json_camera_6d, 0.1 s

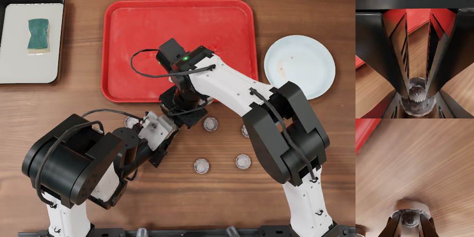R -9 13 928, -26 52 82, 70 69 -21, 17. L -20 25 929, 63 -47 62, 71 68 -21, 34. Camera 913, 0 -30 -95
{"right": {"position": [-0.009, 0.013, 0.928], "rotation": [0.670, -0.514, 0.536, 0.696, 0.686, -0.212], "gripper": 0.017}, "left": {"position": [-0.020, 0.025, 0.929], "rotation": [0.322, -0.570, -0.756, 0.708, 0.675, -0.207], "gripper": 0.034}}

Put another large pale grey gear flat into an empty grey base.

{"right": {"position": [-0.008, 0.013, 0.933], "rotation": [0.675, -0.519, 0.524, 0.696, 0.683, -0.222], "gripper": 0.012}, "left": {"position": [-0.020, 0.025, 0.929], "rotation": [0.322, -0.570, -0.756, 0.708, 0.675, -0.207], "gripper": 0.030}}
